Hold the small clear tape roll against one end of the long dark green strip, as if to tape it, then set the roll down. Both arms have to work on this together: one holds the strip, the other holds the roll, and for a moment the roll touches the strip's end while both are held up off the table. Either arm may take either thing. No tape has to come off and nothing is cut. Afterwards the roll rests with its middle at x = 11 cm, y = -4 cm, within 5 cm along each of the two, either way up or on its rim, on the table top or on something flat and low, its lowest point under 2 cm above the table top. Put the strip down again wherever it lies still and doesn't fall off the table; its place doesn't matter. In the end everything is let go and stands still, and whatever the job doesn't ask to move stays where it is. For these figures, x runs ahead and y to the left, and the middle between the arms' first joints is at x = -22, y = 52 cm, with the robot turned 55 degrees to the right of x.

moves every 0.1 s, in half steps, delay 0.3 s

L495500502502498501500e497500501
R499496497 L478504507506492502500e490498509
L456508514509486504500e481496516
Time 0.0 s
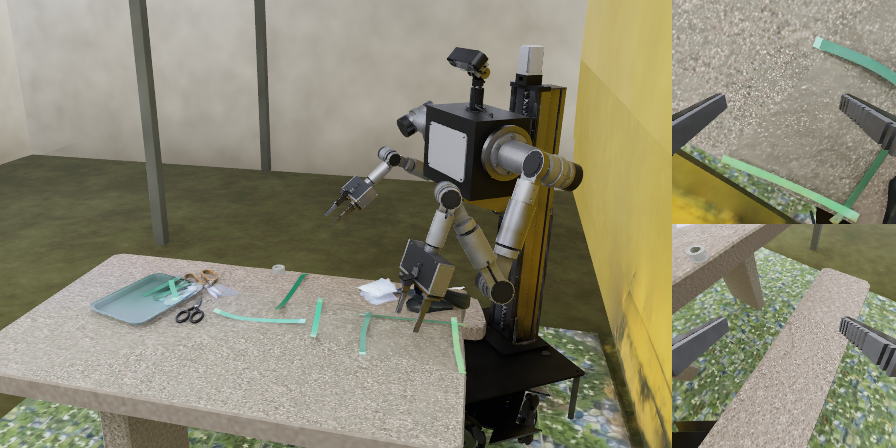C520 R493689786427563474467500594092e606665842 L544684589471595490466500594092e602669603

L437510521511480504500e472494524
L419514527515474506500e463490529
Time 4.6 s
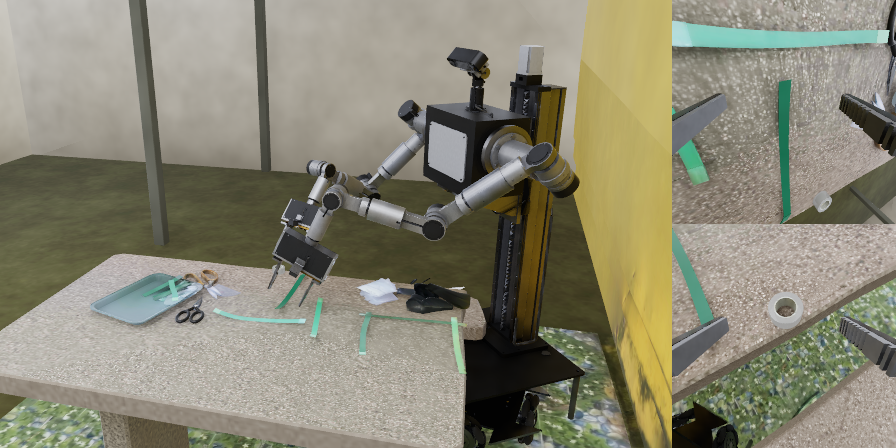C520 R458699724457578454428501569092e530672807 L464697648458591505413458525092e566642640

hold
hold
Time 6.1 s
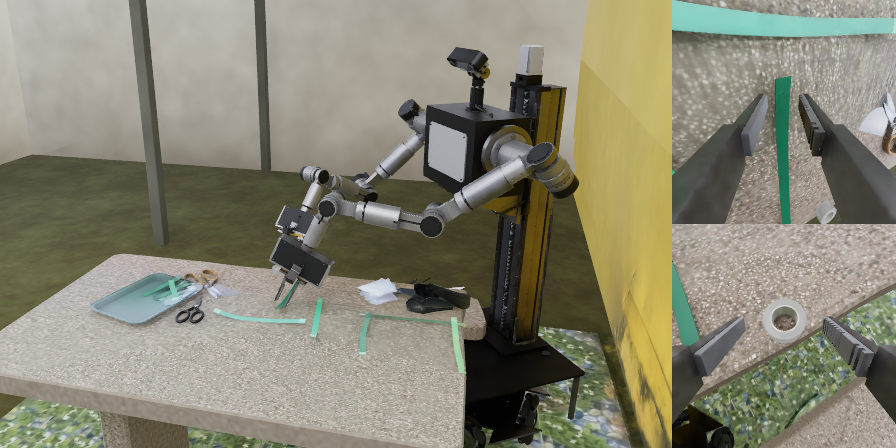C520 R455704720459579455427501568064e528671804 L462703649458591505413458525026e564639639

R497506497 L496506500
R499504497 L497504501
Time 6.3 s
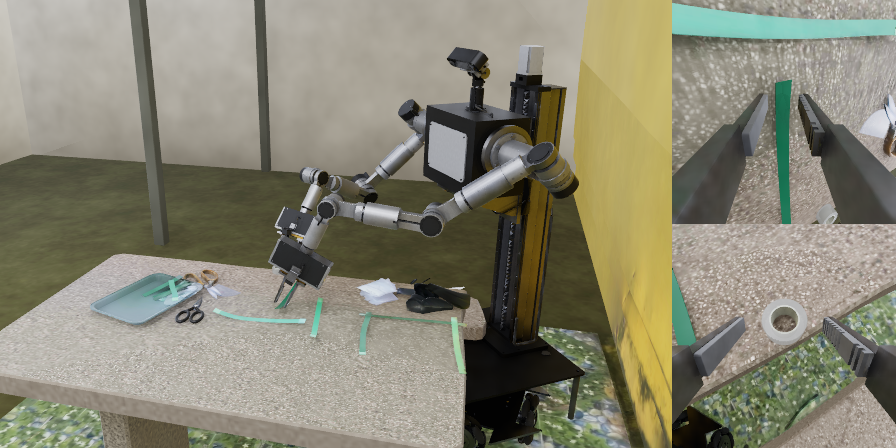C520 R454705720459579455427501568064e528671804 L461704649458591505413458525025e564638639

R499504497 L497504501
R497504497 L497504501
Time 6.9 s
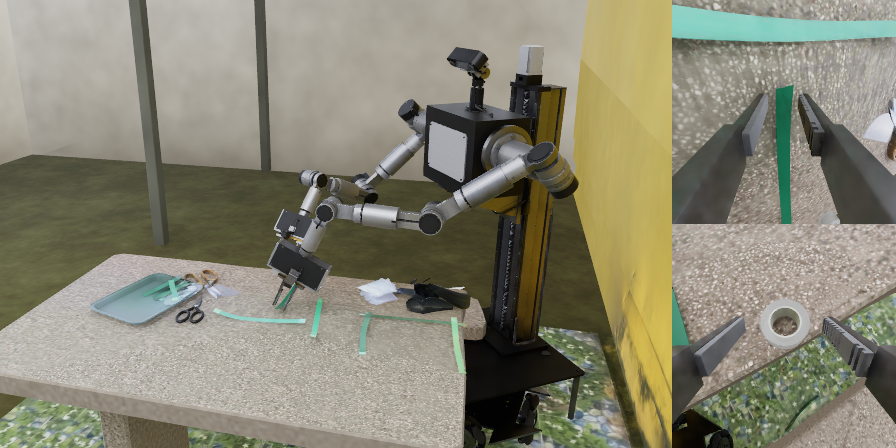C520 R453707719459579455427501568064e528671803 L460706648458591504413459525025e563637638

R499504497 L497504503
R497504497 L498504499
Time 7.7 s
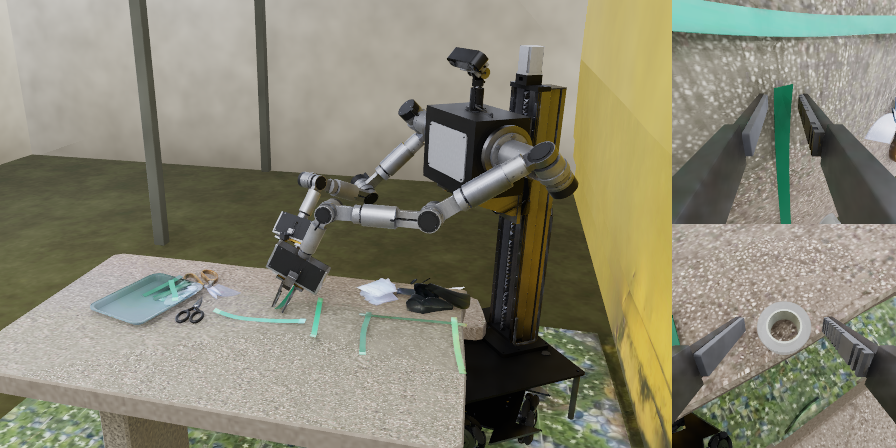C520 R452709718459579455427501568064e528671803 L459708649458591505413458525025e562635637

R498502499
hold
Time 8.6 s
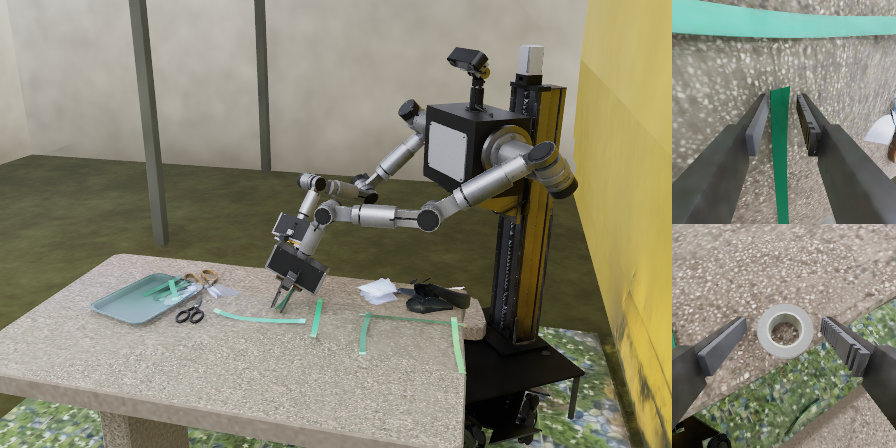C520 R452709717458579455427500568060e528671802 L458708649457590505413458525022e562635637

R500500500500500500488 L499500502500500500493
R500500500500500500488 L500500500500500500493
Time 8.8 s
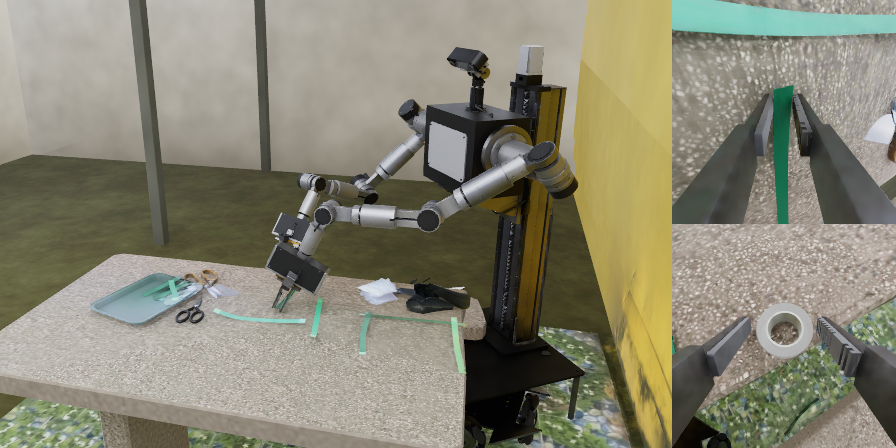C520 R452709717458579455427500568052e528671802 L459708649458590505413458525015e562635637

R500500500500500500488 L500500500500500500495
R500500500500500500488 L499502502500500500504
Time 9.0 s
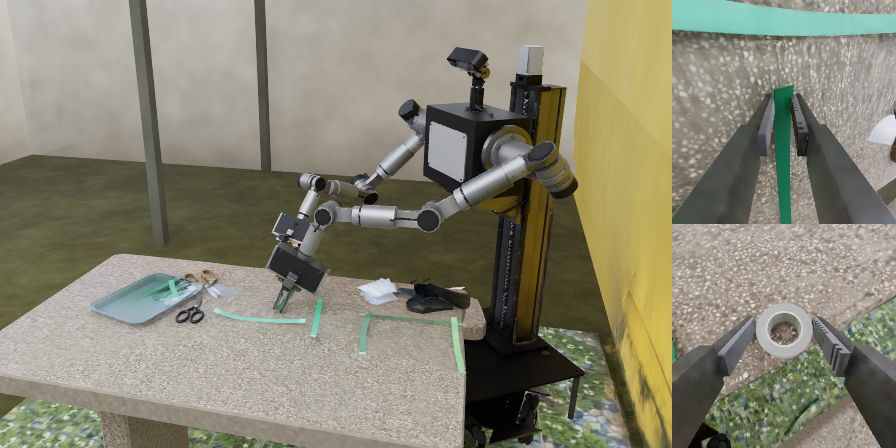C520 R452709717458579455427500568044e528671802 L459709649458591505413458525013e562635637

R500500500500500500494 L500500500
R500500500500500500494
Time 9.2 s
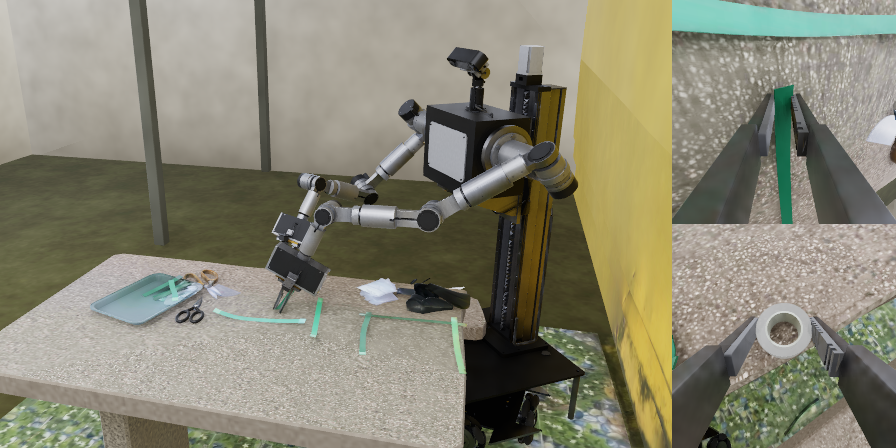C520 R452709717458579455427500568041e528671802 L459709649458591505413458525013e562635637

R500500500500500500494
R502494501500500500504 L501494498
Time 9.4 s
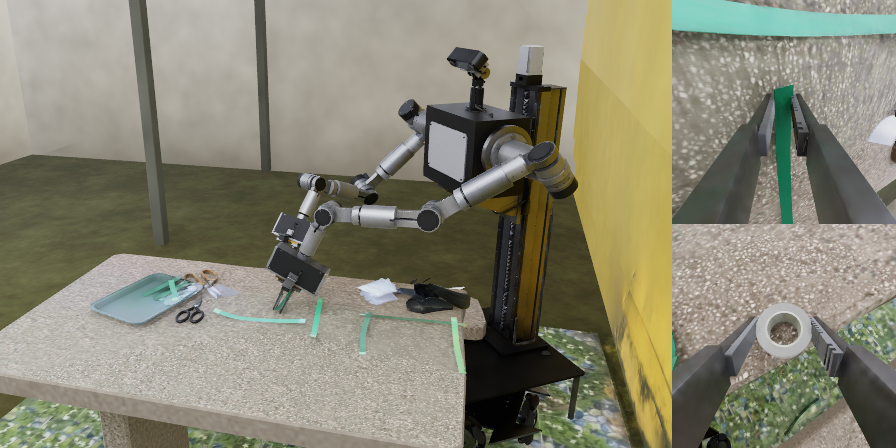C520 R452709717458579455427500568040e528671802 L459709649458591505413458525013e562635637

R503488499 L502488494
R503482499 L504484489
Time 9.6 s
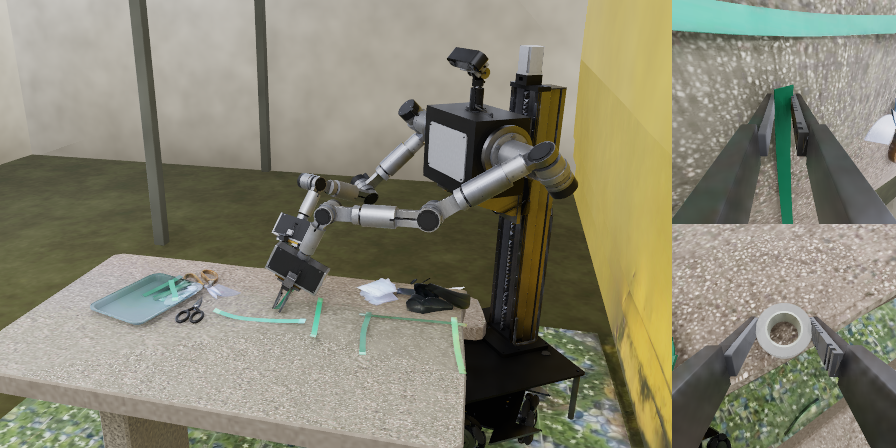C520 R452709717458579455427500568040e528671802 L459708649458590505413458525013e562635637

R503476499 L504480484
R504474500 L504476484
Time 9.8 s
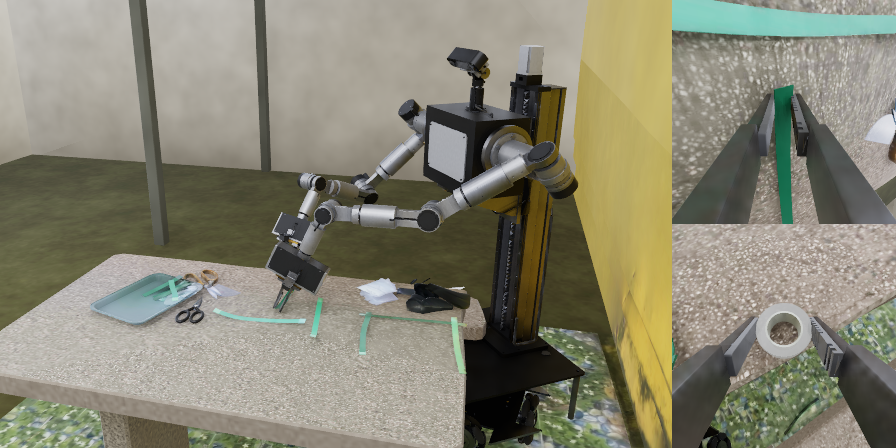C520 R452709717458579455427500568040e528671802 L459707649458590505413458525013e562635637

R504480500 L502482490
R503482499 L502482490
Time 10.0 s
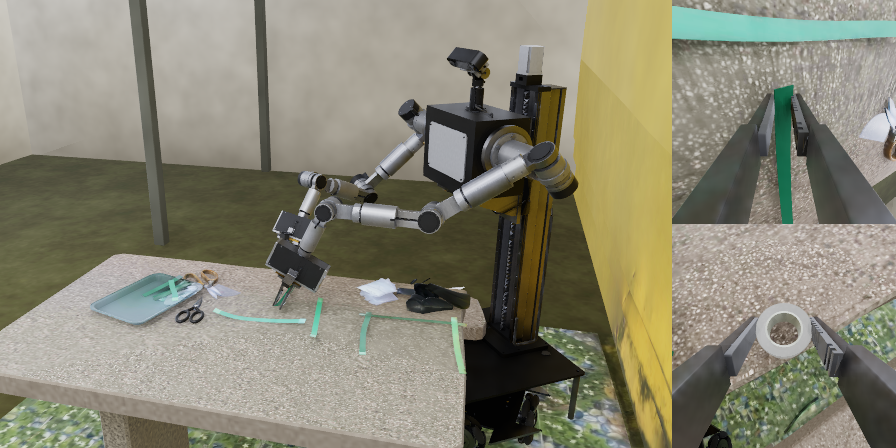C520 R453708717459579455426500568040e528670802 L459706649458590505413458525013e562636637

R503478499 L503478486
R504474500 L504476484
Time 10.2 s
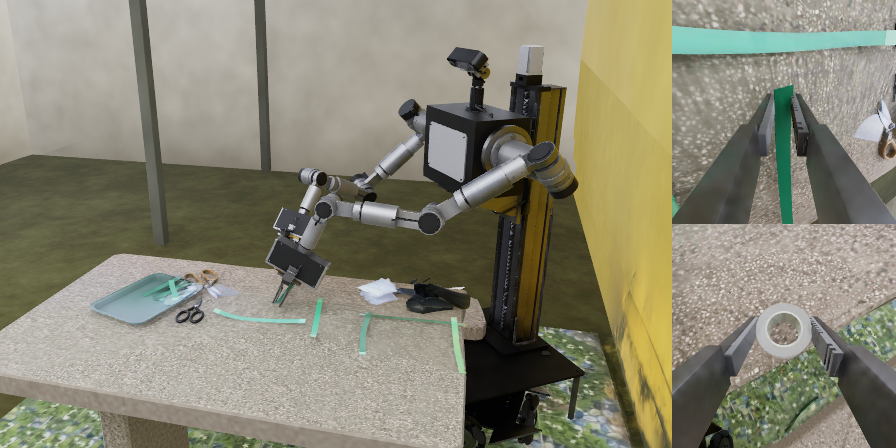C520 R453705717459579455426500568040e527670802 L459703647457590505413458525013e562636636

R503482499 L504482489
R503482499 L502482490
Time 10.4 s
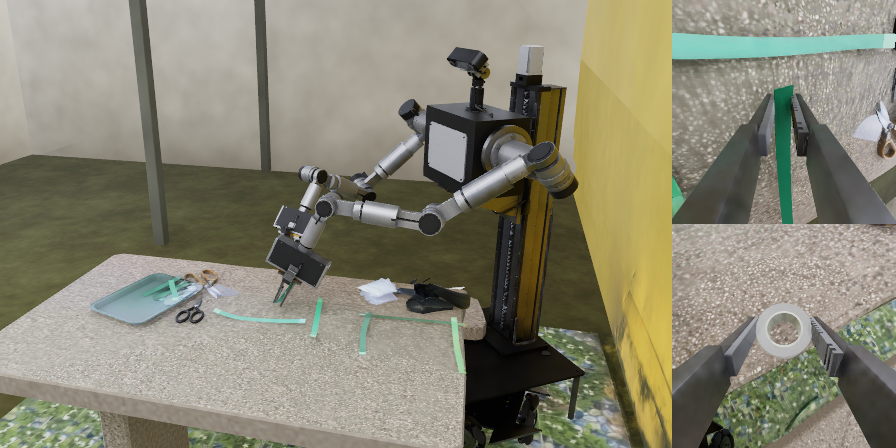C520 R453703717459579455426500568040e526669801 L460701646458591505413458525013e562637635

R505478498 L503480486
R505474498 L504476484
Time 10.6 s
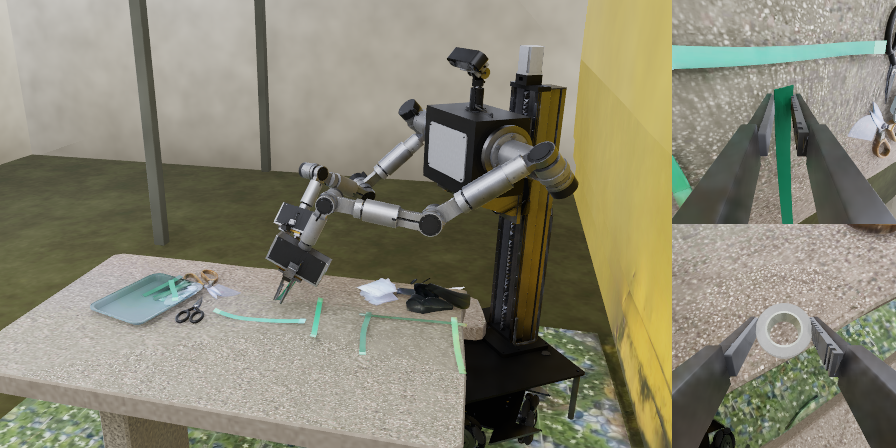C520 R454700717459579455426500568040e526669801 L460699645458591505413458525013e563637634

R503480499 L502482490
R500490500 L500490496
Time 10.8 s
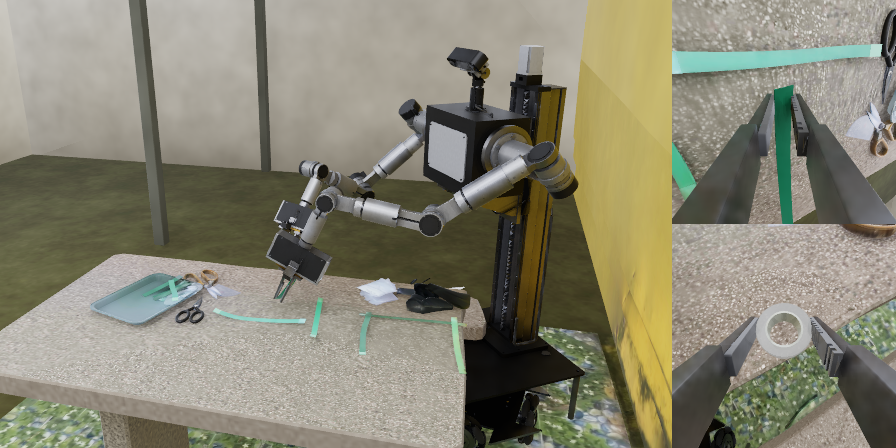C520 R454698717459579455427500568040e525668801 L460697643458591505413458525013e563637634

L501498498
hold
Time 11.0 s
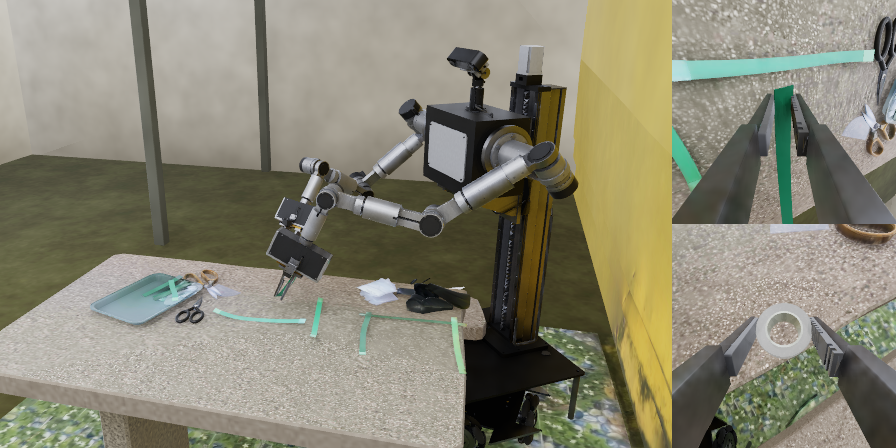C520 R455696717459579455427500568040e524668800 L461695642458591505413458525013e563637633

hold
hold
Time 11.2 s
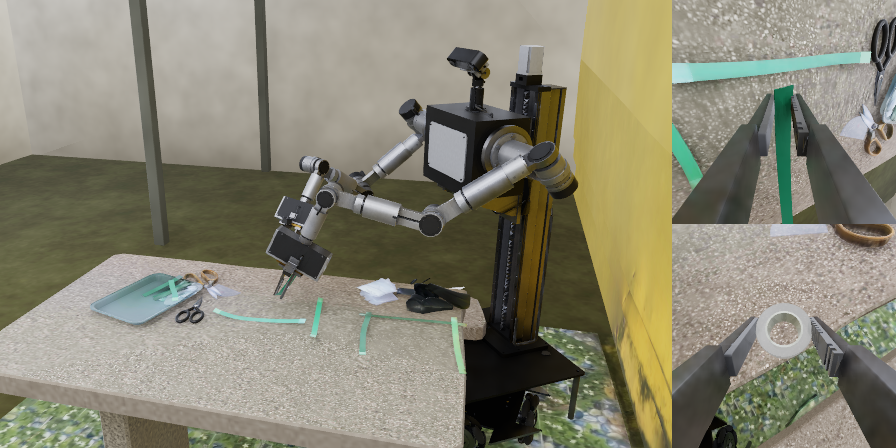C520 R455695717458579455427500568040e524668800 L461694641458591505413458525013e562636633

R529500490500494500500e510506502
R594496471500484500500e528520504
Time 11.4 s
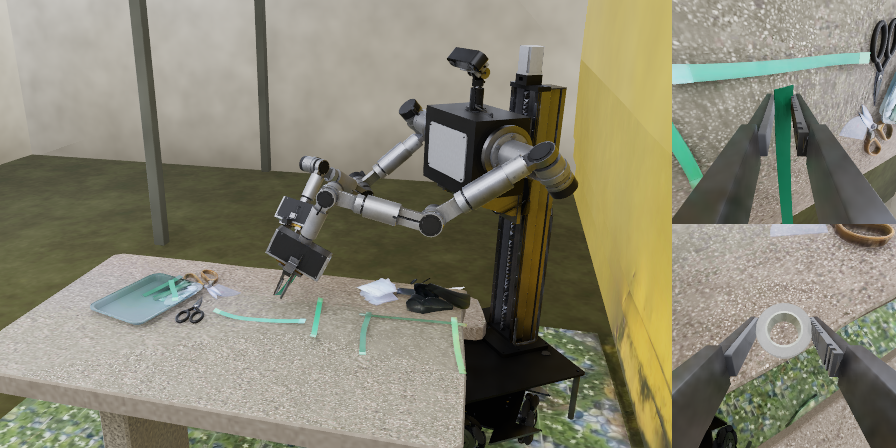C520 R455695717459579455427500568040e524668800 L461694641458591505413458525013e562636632

R639492465500476500500e541526505
R616494475500478500500e535522504
R550498491500492500500e516510502
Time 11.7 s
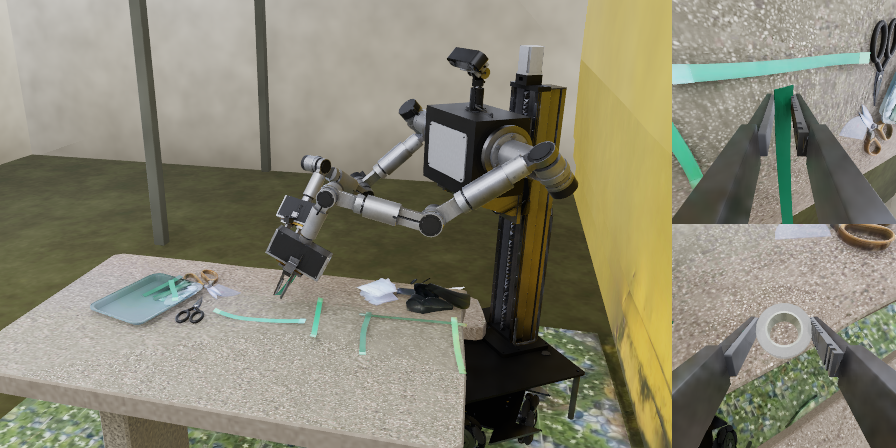C520 R459694715459579454425500566040e525669800 L461694641458591505413458525013e562636632

R509500499
hold
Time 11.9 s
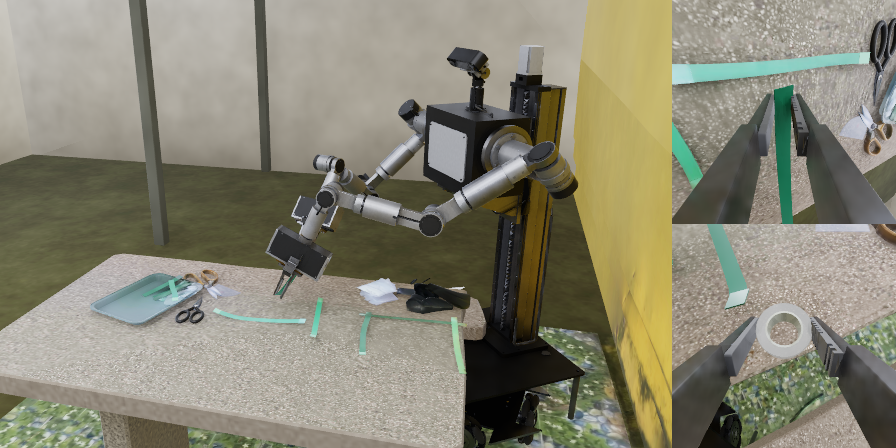C520 R474693712464579450419500558041e529671801 L461694641458591505413458525013e562636632

hold
hold
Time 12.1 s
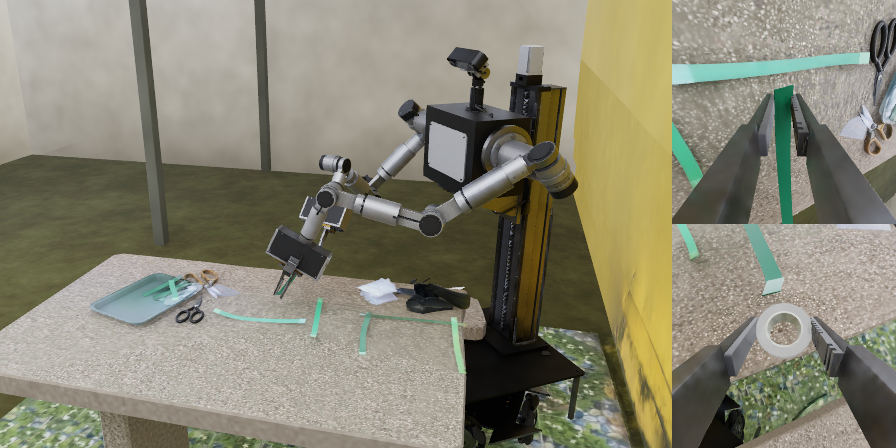C520 R479693710465579449417500556041e531672801 L461694641458591505413458525013e562636632

hold
R498500495
R496500492
R496500492
R496500492
R498500495
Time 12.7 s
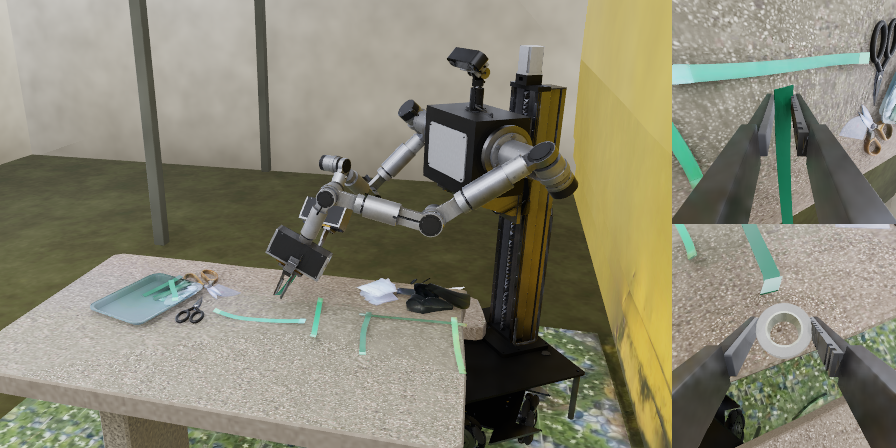C520 R478693711465579449418500557041e531672800 L461694641458591505413458525013e562636632

R498500495
R498498493
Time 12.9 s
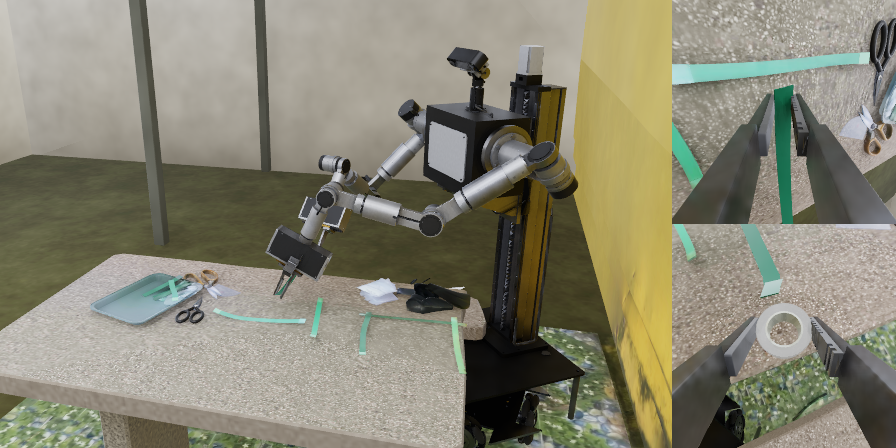C520 R478693710465579449418500557041e530672800 L461694641458591505413458525013e562636632

R498500493
R496500492
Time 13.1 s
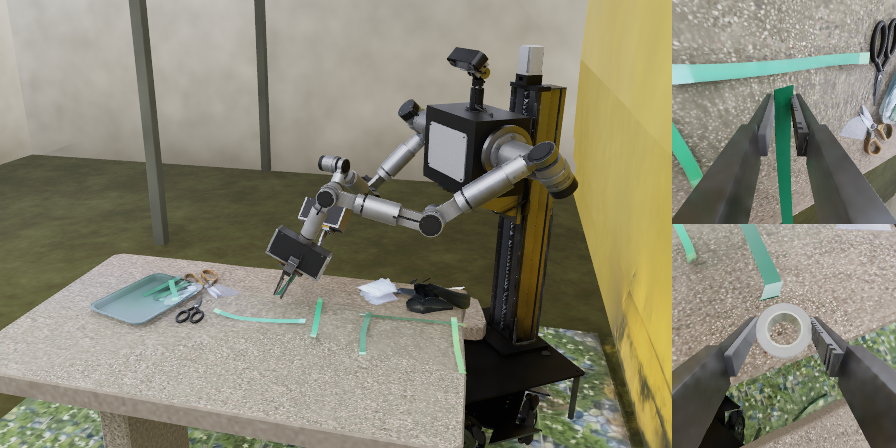C520 R478693709465579449418500557041e530672799 L461694641458591505413458525013e562636632

R496500492
R500498496
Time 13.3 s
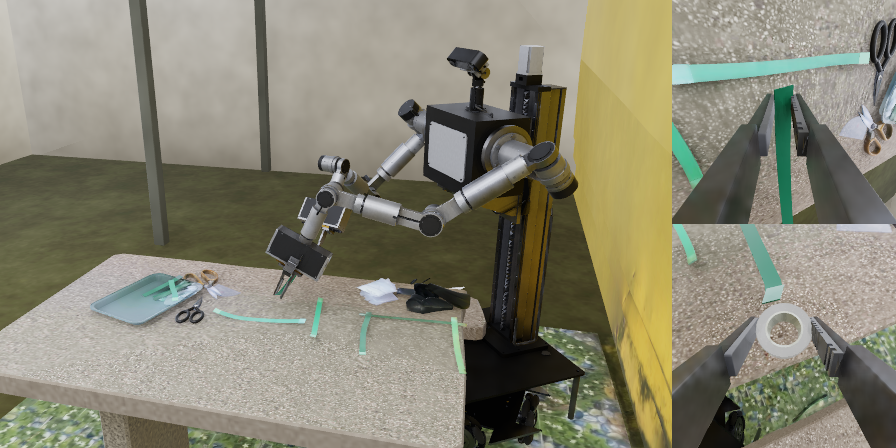C520 R477693709465579449418500557041e530672799 L461694641458591505413458525013e562636632

R500500496
R498500493
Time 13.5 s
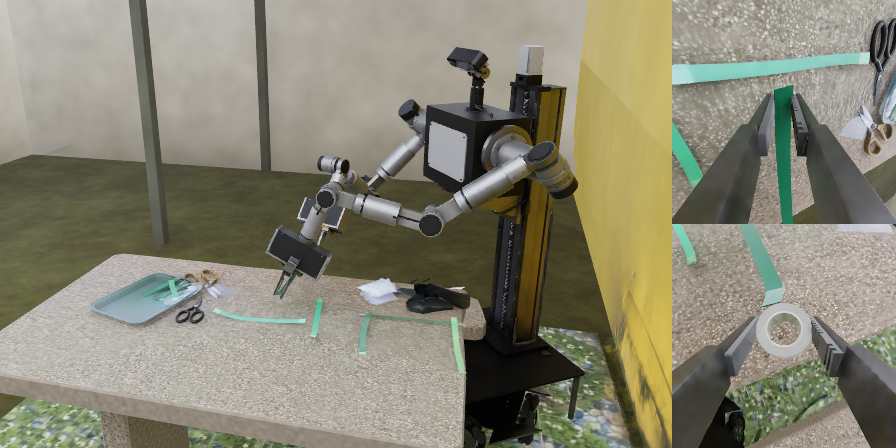C520 R477693708465579449418500557041e530671798 L461694641458591505413458525013e562636632

R498500493
R498500493
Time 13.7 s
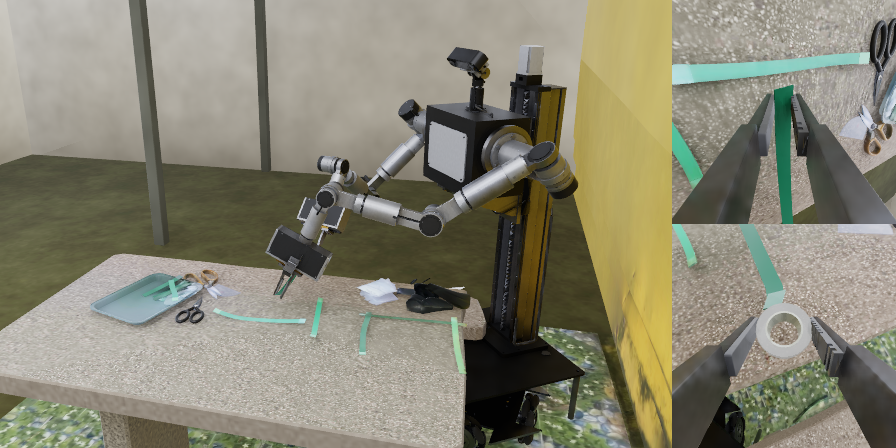C520 R477693707465579449418500557041e530671798 L461694641458591505413458525013e562636632

R498500495
hold
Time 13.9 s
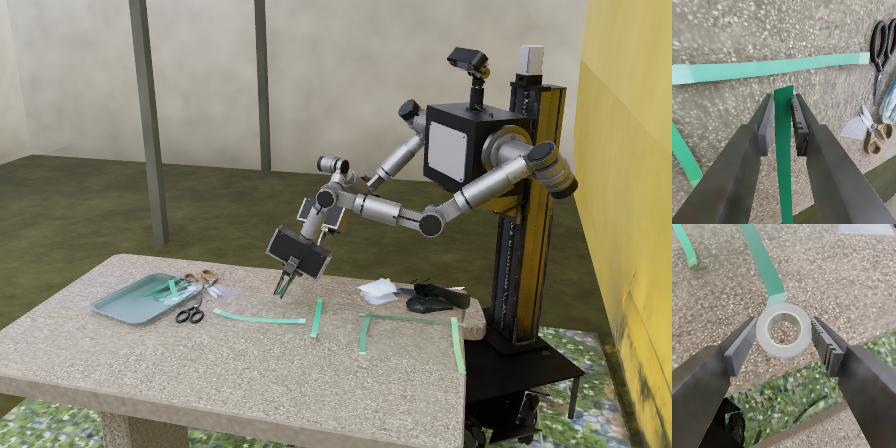C520 R477693707465579449418500557041e530671797 L461694641458591505413458525013e562636632

hold
hold
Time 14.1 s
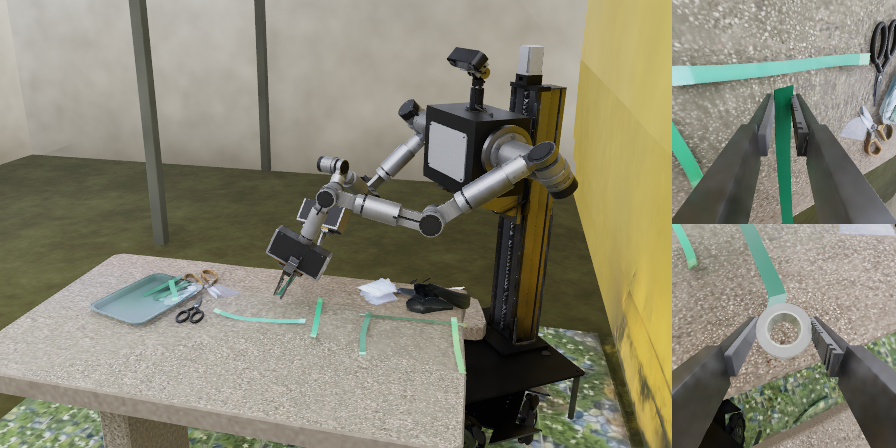C520 R477693706465579450418500557041e529671797 L461694641458591505413458525013e562636632

hold
hold
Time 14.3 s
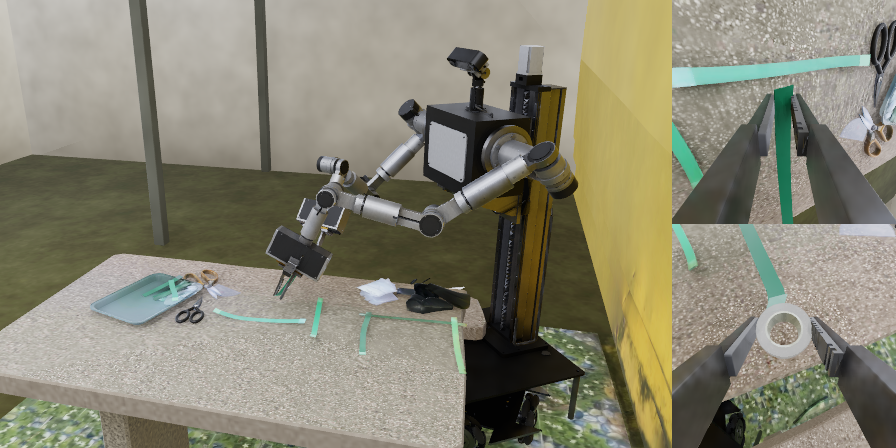C520 R477693706465579450418500557041e529671796 L461694641458591505413458525013e562637632

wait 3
L503516497e505510498
L509544488e513526494
L511550487e515530493
L508526495e508516496
L503506499
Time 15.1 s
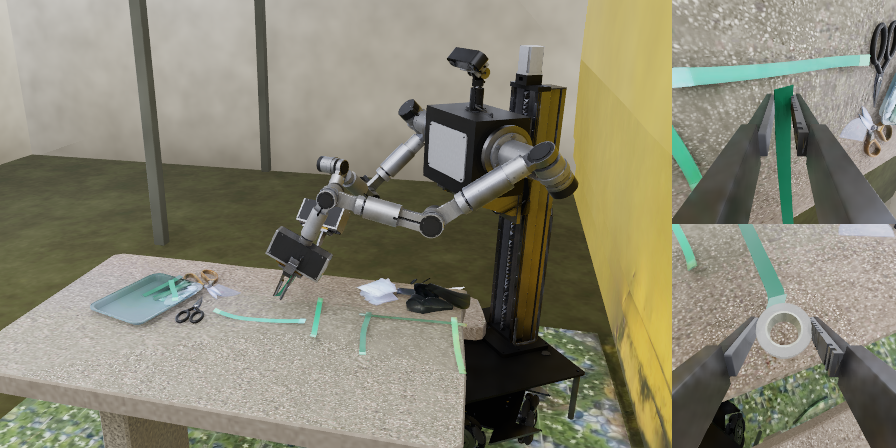C520 R476693706465579450418500557041e529671796 L461696640457590505413458525013e563638632

hold
hold
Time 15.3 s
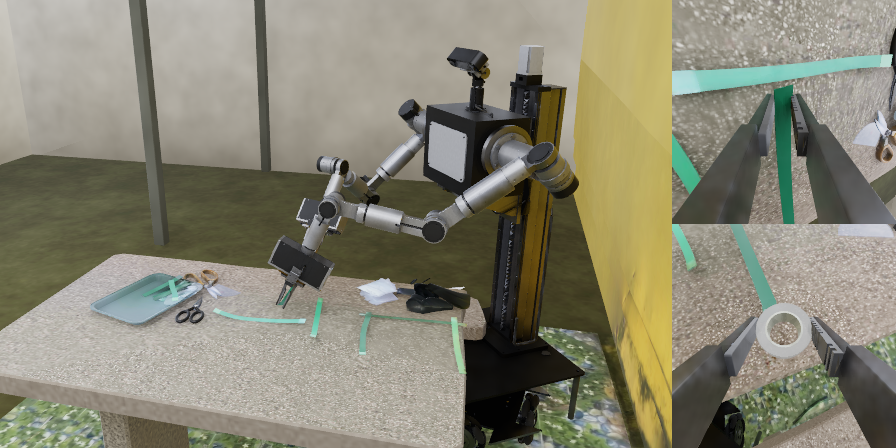C520 R476693706465579450418500557041e529671796 L462701639458591505413458525013e564640631

hold
R497500497e499498497
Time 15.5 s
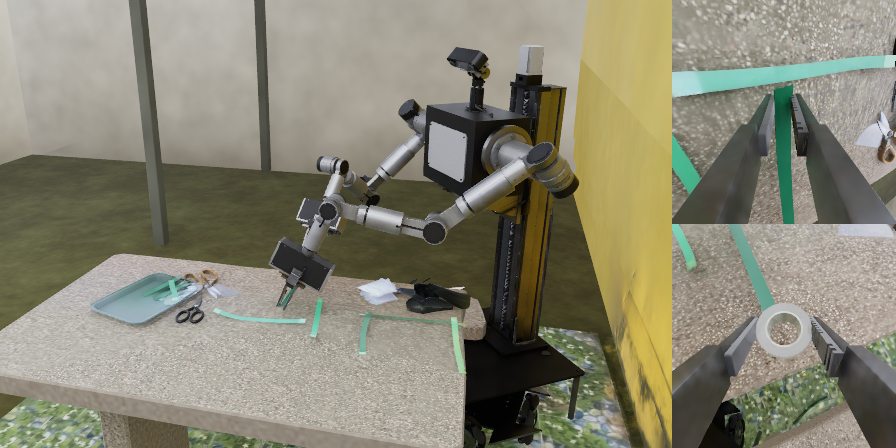C520 R476693706465579450418500557041e529671796 L463701639458591505413458525013e565641631

R485502484498502499500e493494489
R469504469497504497500e488488476
R457506456497506497500e484482464
R450506445496506499500e480478456
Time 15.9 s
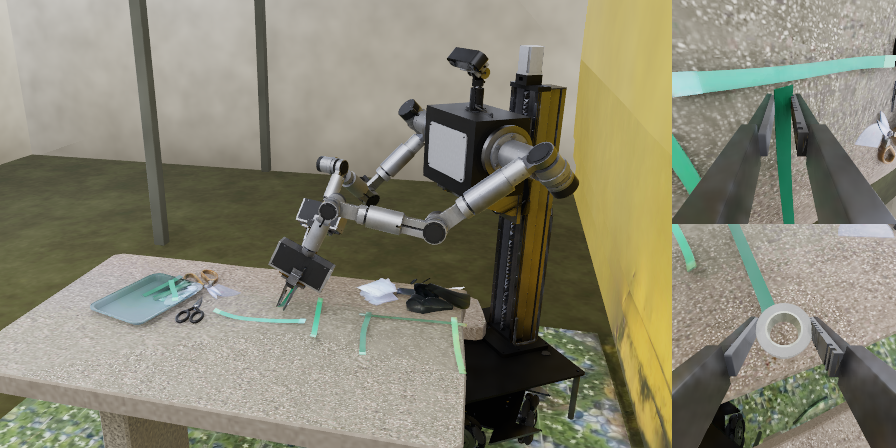C520 R476693705465579449418500557041e529670796 L463701639458591505413458525013e565641631

R445508441496506499500e480472452
R444510438498508499500e477468447
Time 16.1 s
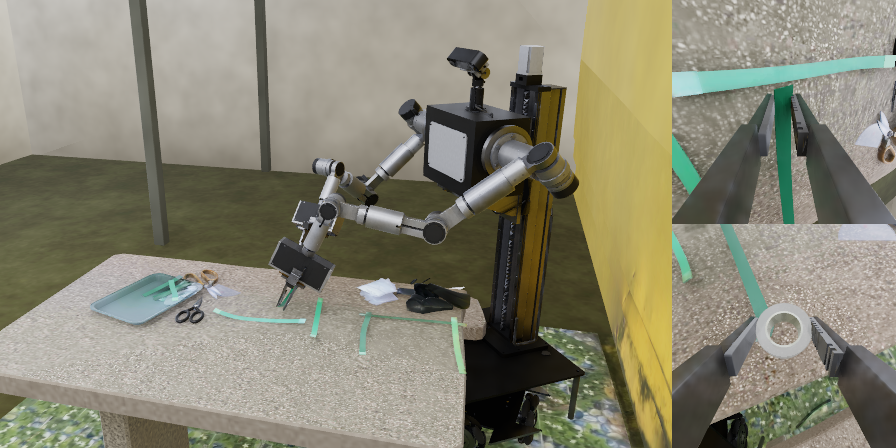C520 R472694701465579449419502559041e527669793 L463701639458591505413458525013e565641631

R446512439500508500500e478464445
R449516442500506500500e480462445
